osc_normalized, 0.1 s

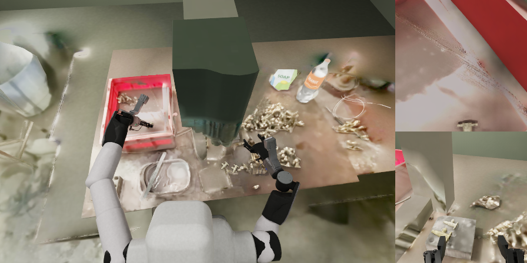R 461 -319 222, 92 27 -28, 29 -96 2, 70. L 684 248 72, 40 -24 -89, -51 -86 0, 46. Camera 14 -29 1134, 49 -2 -87, -6 -100 -1

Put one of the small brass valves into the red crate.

[0.000, 0.000, 0.000, 0.000, 0.000, 0.000, -1.00, 0.000, 0.000, 0.000, 0.000, 0.000, 0.000, -0.34]
